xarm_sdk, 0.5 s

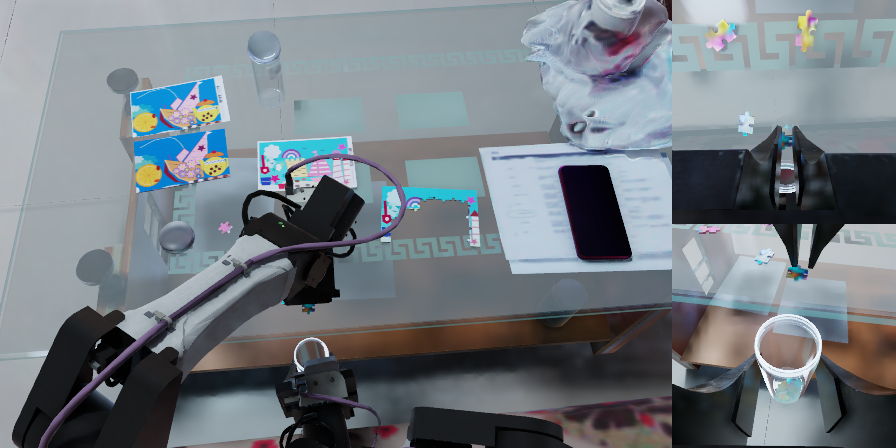R 248 72 -37, 98 13 -13, 13 -99 2, 51. L 335 71 17, 38 -2 -92, -2 -100 1, 10. Camera 12 49 794, 49 -3 -87, -7 -100 -1
right.set_servo_cartesian([248.3, 72.4, -37.1, 170.0, -82.3, 17.4])
right.set_gripper_position(495)
left.set_servo_cartesian([335.4, 70.9, 16.6, 179.2, -22.4, -0.6])
left.set_gripper_position(98)

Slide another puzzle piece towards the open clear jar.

right.set_servo_cartesian([248.4, 72.4, -37.0, 169.9, -82.3, 17.5])
right.set_gripper_position(386)
left.set_servo_cartesian([278.2, 76.0, 10.5, 180.8, -19.3, -1.4])
left.set_gripper_position(100)
